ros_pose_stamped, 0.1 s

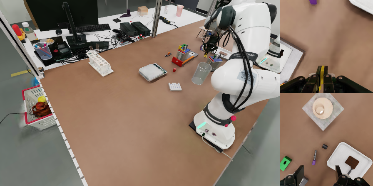R 534 -347 311, 0 0 -100, -76 -64 0, 66. L 397 -102 59, 3 -1 -100, -82 -58 -2, 9. Camera 4 1103 672, 47 -47 -75, -64 -76 8
right_pose: {position: {x: 0.5338, y: -0.3472, z: 0.3106}, orientation: {x: 0.907, y: -0.422, z: 0.000, w: 0.001}}
right_gripper: {position: 0.0661}
left_pose: {position: {x: 0.3973, y: -0.1024, z: 0.0589}, orientation: {x: -0.888, y: 0.460, z: -0.014, w: 0.002}}
left_gripper: {position: 0.0087}

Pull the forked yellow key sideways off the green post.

right_pose: {position: {x: 0.5340, y: -0.3474, z: 0.3107}, orientation: {x: 0.907, y: -0.421, z: 0.000, w: 0.001}}
right_gripper: {position: 0.0665}
left_pose: {position: {x: 0.4070, y: -0.1144, z: 0.0436}, orientation: {x: -0.875, y: 0.483, z: -0.005, w: 0.000}}
left_gripper: {position: 0.0000}
